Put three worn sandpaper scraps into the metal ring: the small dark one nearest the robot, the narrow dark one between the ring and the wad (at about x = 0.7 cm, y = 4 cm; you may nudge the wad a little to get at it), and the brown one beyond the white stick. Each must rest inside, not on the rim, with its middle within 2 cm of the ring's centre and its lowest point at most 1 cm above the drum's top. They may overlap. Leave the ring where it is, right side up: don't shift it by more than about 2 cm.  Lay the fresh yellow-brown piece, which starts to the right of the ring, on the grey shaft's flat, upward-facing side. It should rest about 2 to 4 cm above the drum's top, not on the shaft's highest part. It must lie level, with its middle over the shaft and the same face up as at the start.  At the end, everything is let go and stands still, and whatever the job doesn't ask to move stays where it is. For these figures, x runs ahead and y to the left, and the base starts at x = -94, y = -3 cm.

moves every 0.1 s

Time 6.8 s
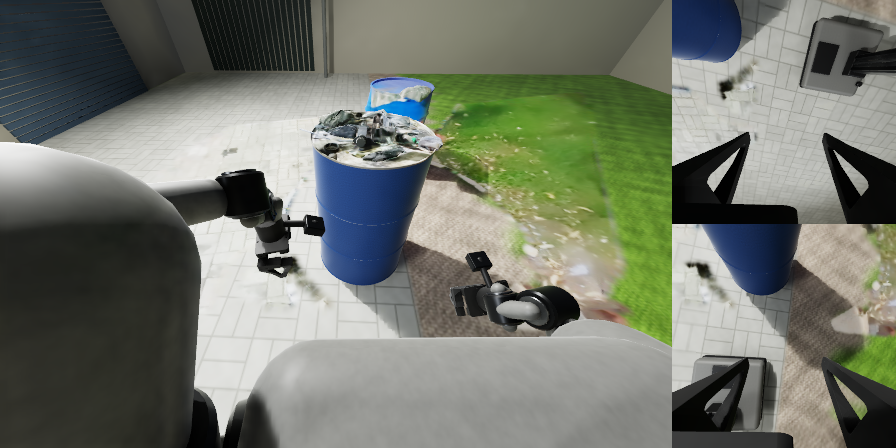C545 R589642323507585552599486509089e598591221 L467610329504600500517499401089e414527270

R499477497499500499500 L501470498500503502500e505461502
R502471499499500500500 L501456502502503502500
R500478497499500499500 L500469504
R501472498499499500500 L502460499500503502500
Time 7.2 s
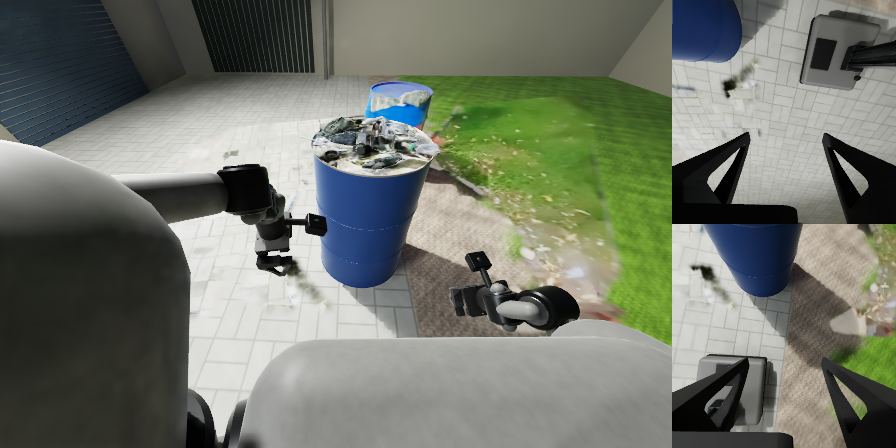C546 R588643322507585552599487509089e597591221 L467608328502600499513499401089e415524271

R500478497499500499500 L501472498
R501478498 L501472501e504465501
R499480497 L501473501501502501500e504464501
R500486497 L500478503
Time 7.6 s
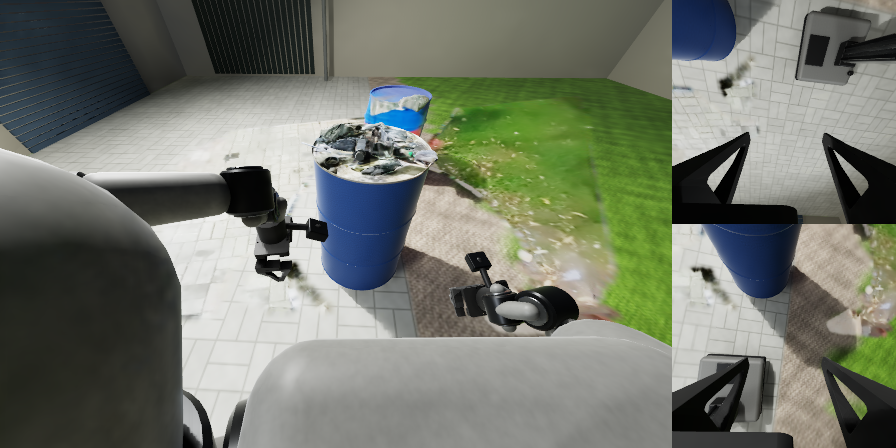C546 R590644320508585552599485508089e598593219 L468609325500600497510497401089e417523270

R499493497 L501486505
R499499498 L500495503
R499501498 L500497503
R499502497 L500498503
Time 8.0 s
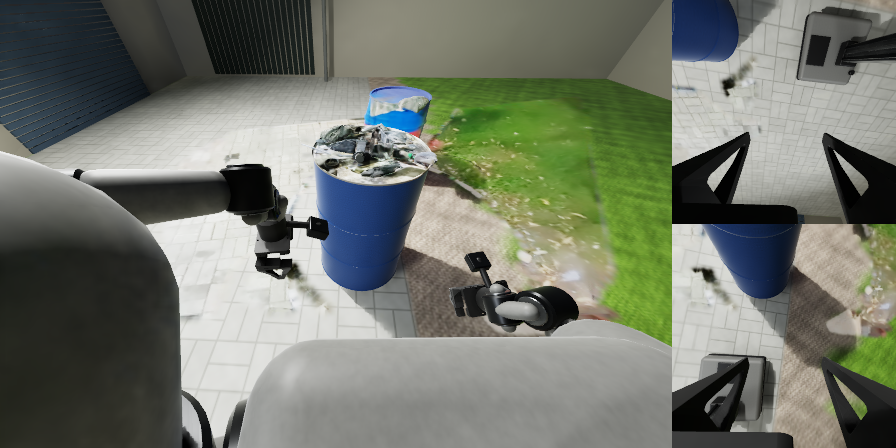C545 R585647319508585552599485508089e593595217 L464611324500600498510498401089e412525268

R499502497 L500498502
L499498503
L499497503
L499498502
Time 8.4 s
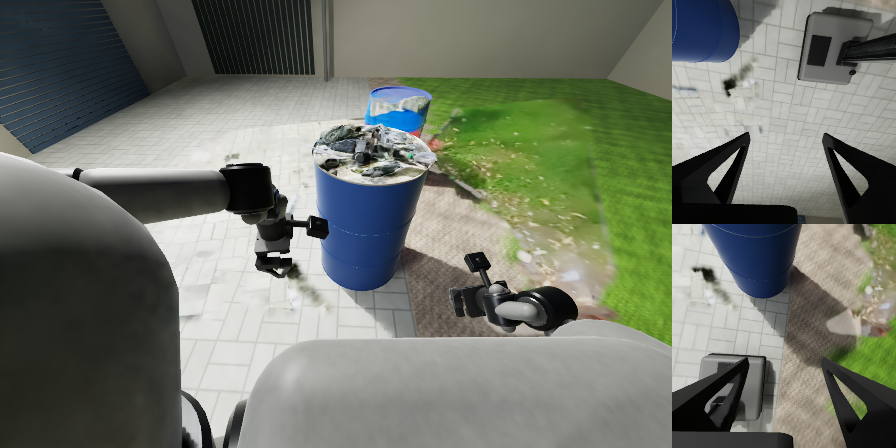C545 R585647319508585552599485508089e593595217 L464610324500600499510499400089e413525268

L500499501
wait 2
B505501499
B510501498
B515502497
B518502496
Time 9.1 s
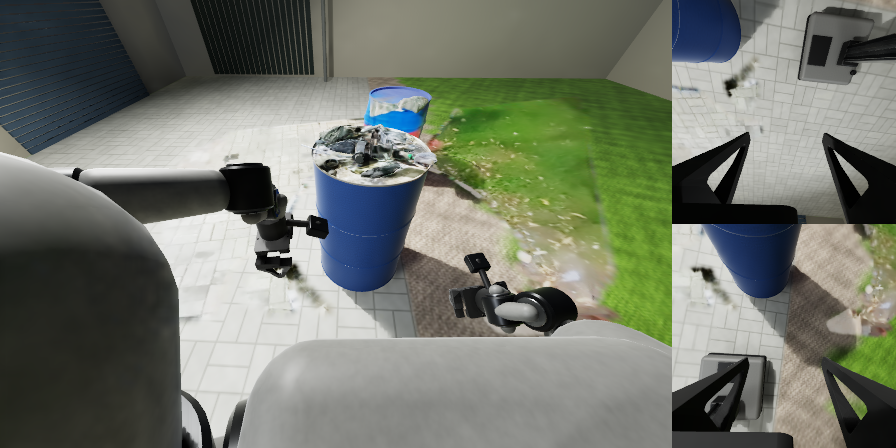C545 R585647319508585551599485508089e593595218 L464610325500600499509499400089e413524269

B519503495
B519503495
B519503495
B519503496
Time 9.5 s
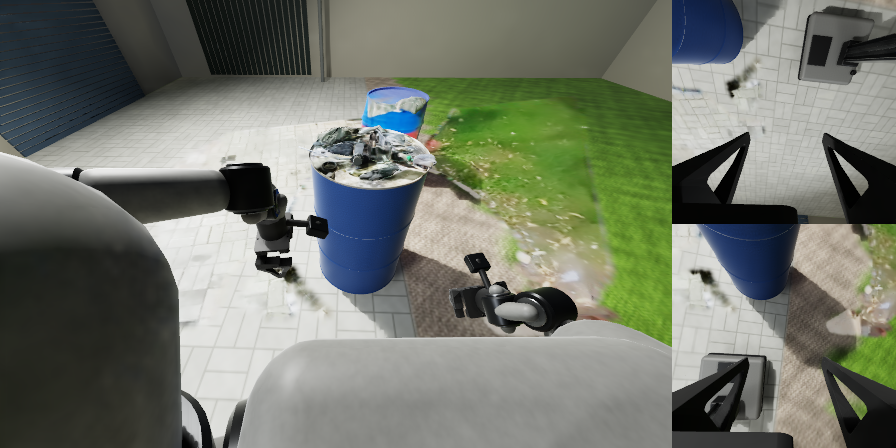C547 R585647321509585551599485508089e594595220 L464610328500600499509499400089e413524272

B519503496
B520503495
B520504495
B520504495
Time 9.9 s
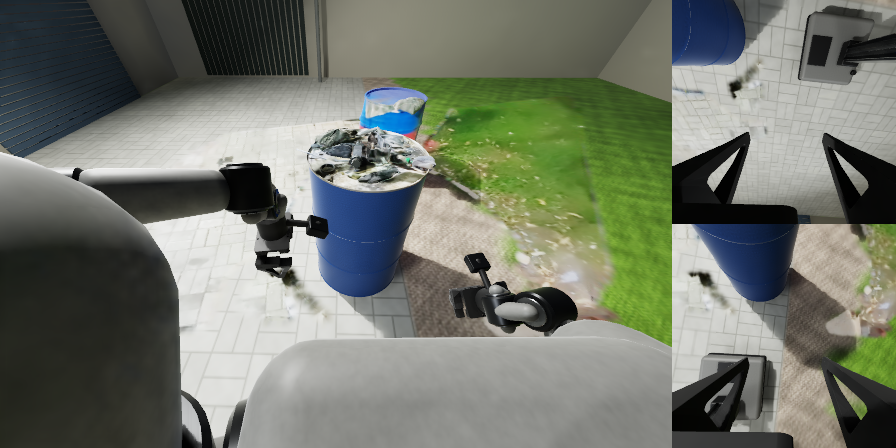C546 R589642323508585552599485509089e599590222 L468605328500600499510499401089e417519271

B519504495
B519503496
B519503496
B519503496
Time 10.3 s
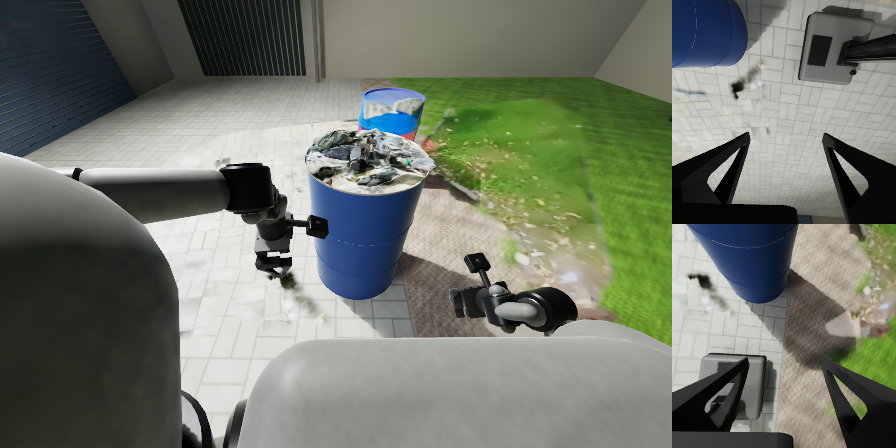C546 R591641325508585552598485509089e601588224 L470604330500600499511499401089e420518273

B519503495
B519503495
B519503495
B519503495
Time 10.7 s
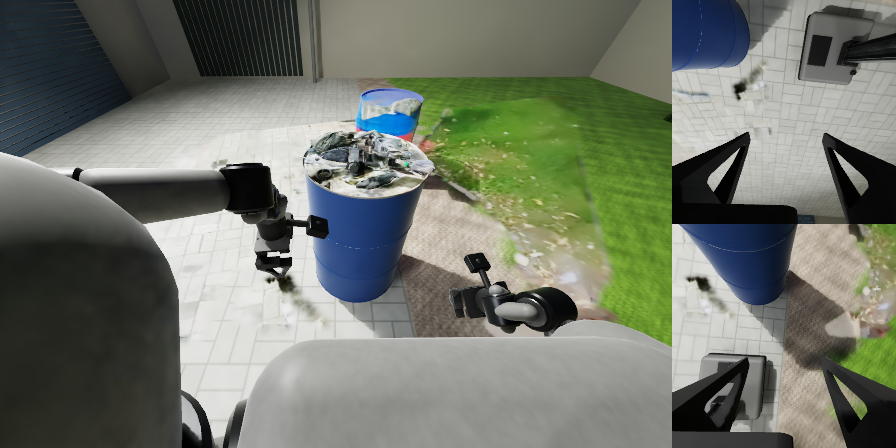C545 R590643322508585552599485509089e599591221 L469606328500600499510499400089e418521271

B519504496
B519504496
B519504495
B520503495
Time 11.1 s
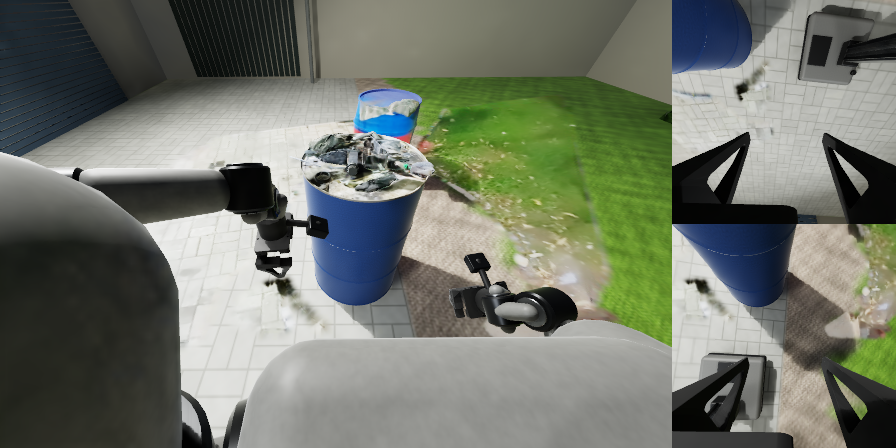C546 R590646323508585552598485509089e599593222 L469609328500600499510499401089e418523271

B520503495
B520503496
B519503496
B519503496
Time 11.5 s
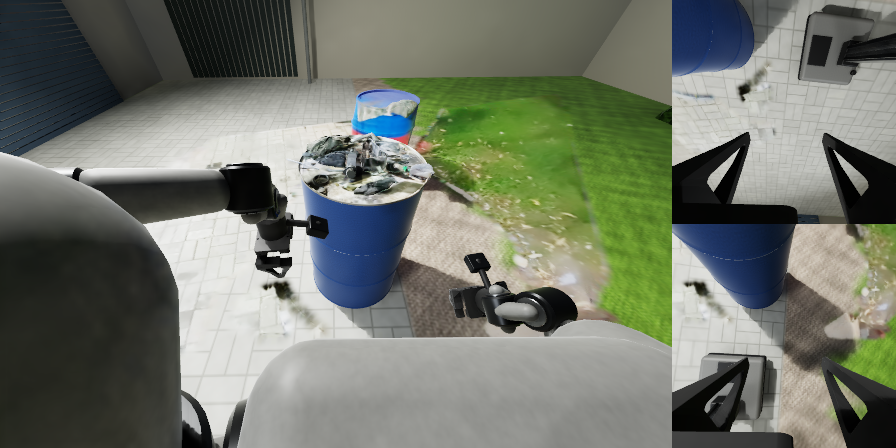C546 R589646323508585552598485509089e598594222 L468609328500600499510499401089e417523271

B519503495
B519504495
B519504495
B519504495
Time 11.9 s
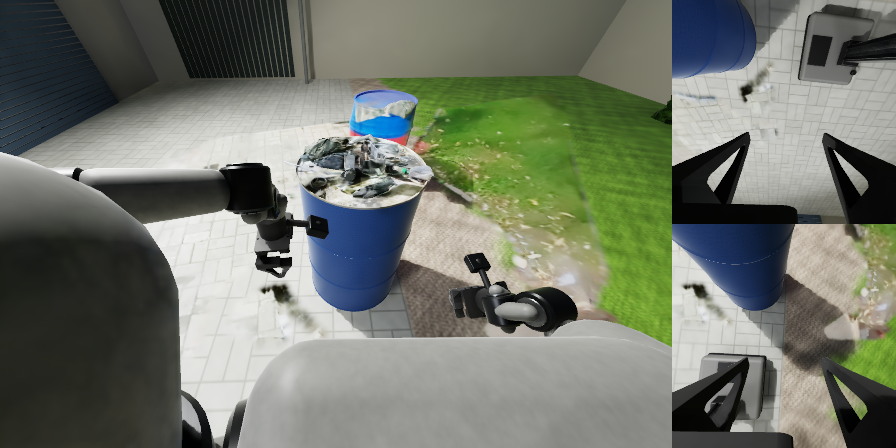C546 R593645325508585552599485509089e602593224 L472608331500600499510499401089e421522274

B519503496
B519503496
B519503496
B519503495
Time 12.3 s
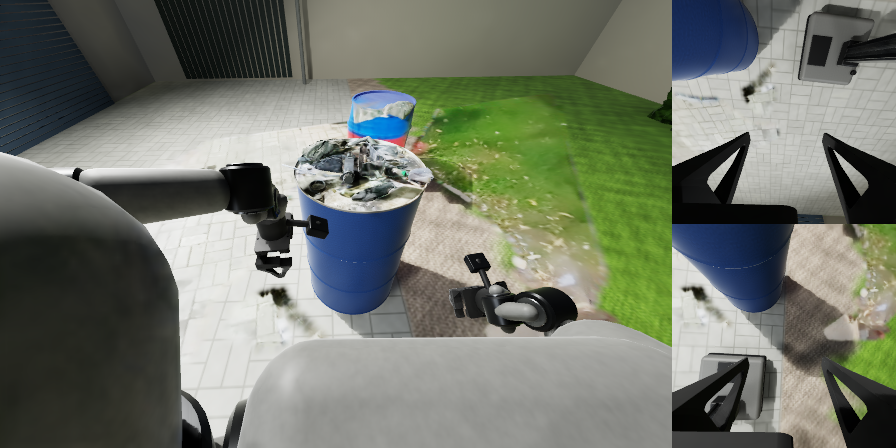C546 R589650326508585552598485509089e599598225 L468613331500600499511499401089e418528274

B519503495
B519504495
B519504495
B519504496
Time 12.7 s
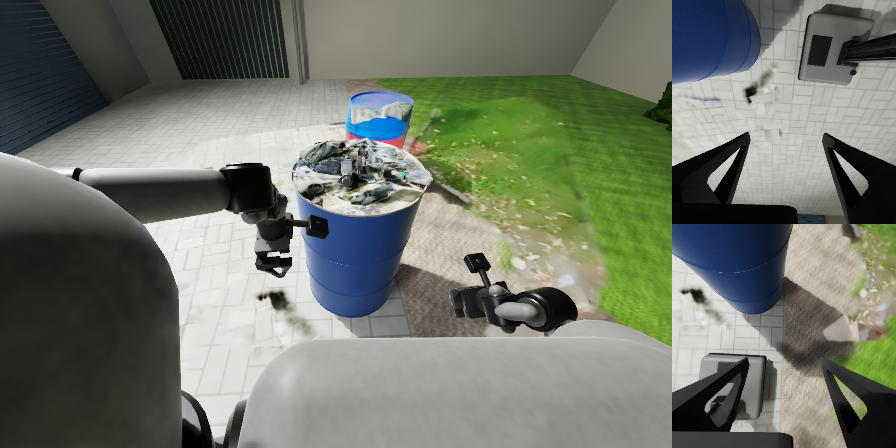C546 R588643324508585552599485509089e597590223 L467606330500600499510499401089e416520273

B520503496
B520503495
B520503495
B519503495
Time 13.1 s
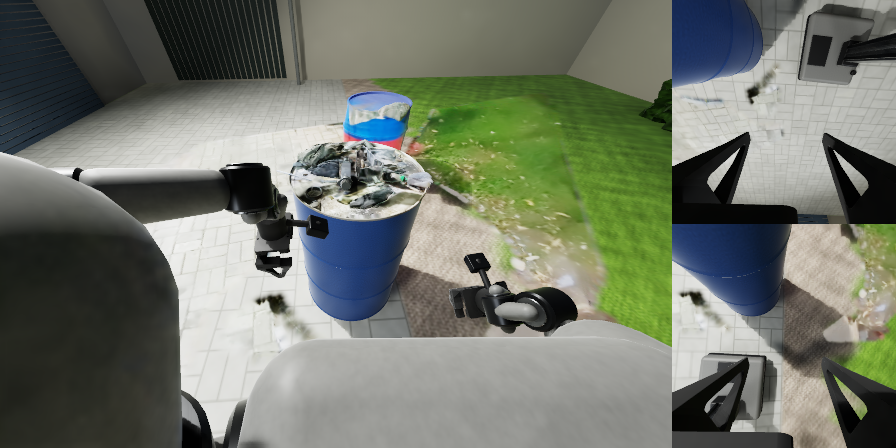C546 R590646324508585552599485509089e599594223 L469609329500600499510499401089e418524272

B519503496
B519503496
B519503495
B519503495
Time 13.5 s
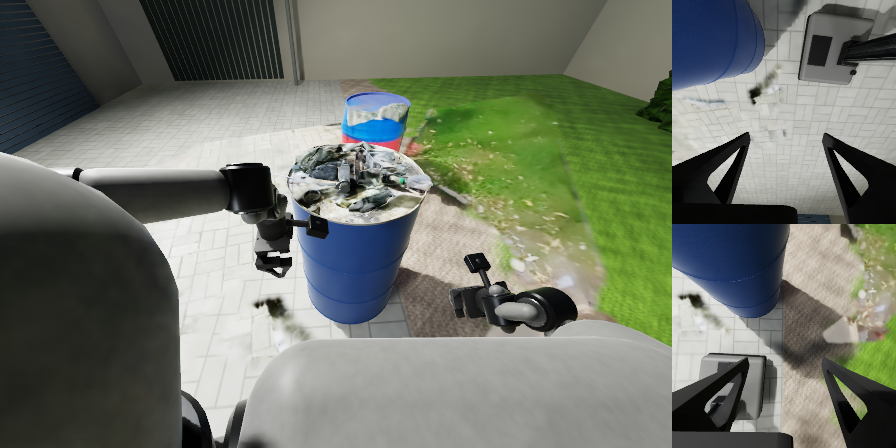C546 R584648319508585552599485509089e594595218 L463611324500600499510499401089e412525267

B519503495
B519503495
B519503496
B519503496
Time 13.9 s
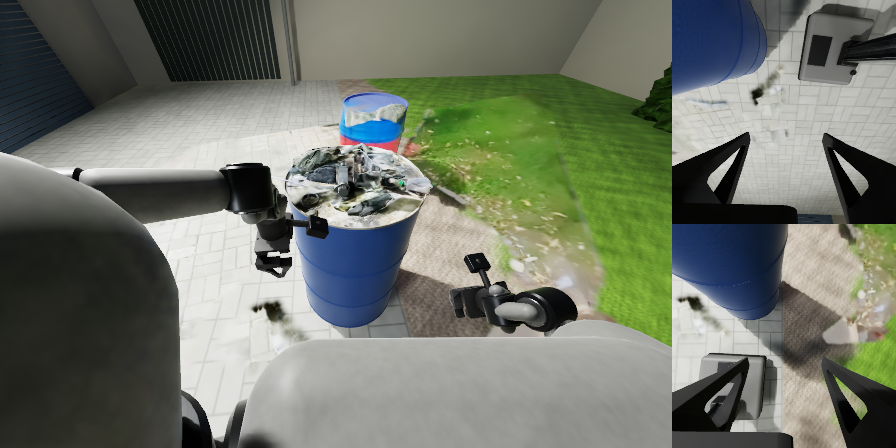C546 R589645321508585552599485509089e598593220 L468608326500600499510499401089e417522270

B519503496
B519503495
B519503495
B519503495
